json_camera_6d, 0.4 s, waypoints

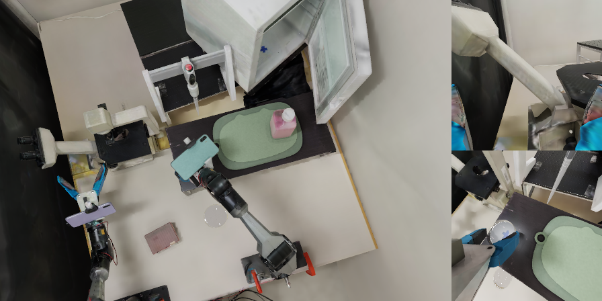R -133 56 1371, -37 -24 90, 75 -64 14, 86. L -512 68 1332, -31 -93 19, 94 -28 17, 142. Camera 1534, 0 -20 -98
{"right": {"position": [-0.133, 0.056, 1.371], "rotation": [-0.545, -0.727, -0.417, 0.753, -0.643, 0.139], "gripper": 0.086}, "left": {"position": [-0.512, 0.068, 1.332], "rotation": [0.109, -0.231, -0.967, 0.943, -0.283, 0.174], "gripper": 0.142}}

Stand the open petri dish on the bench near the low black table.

{"right": {"position": [-0.133, 0.050, 1.341], "rotation": [-0.545, -0.727, -0.418, 0.753, -0.644, 0.138], "gripper": 0.080}, "left": {"position": [-0.512, 0.068, 1.332], "rotation": [0.109, -0.230, -0.967, 0.943, -0.283, 0.173], "gripper": 0.142}}
